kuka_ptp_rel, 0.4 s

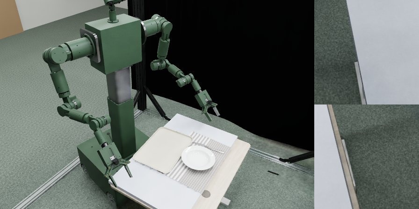R joints 111 -89 73 76 -8 -53 -158, 654 -415 120, 71 0 -71, -2 -100 -2, 85. L joints -78 -90 104 -101 18 45 -22, 600 427 83, 72 1 -69, 4 -100 2, 85. Torso joints 246. Base. Camera 1489 -939 1282, -61 55 -56, 67 74 0

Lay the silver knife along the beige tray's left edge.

SET_base({forward 18.2, left -8.3, turn_left -1.97})
